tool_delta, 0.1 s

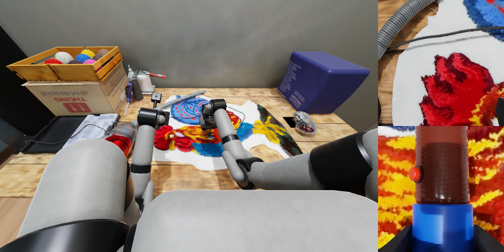R 106 550 524, -6 93 37, 98 0 18, 44. L -171 438 499, -12 64 76, 98 19 0, 89. Base. Camera 627, 0 71 70, 100 0 0

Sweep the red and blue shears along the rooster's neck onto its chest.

R482512495499500500456 L500500500500500500500 B500500500
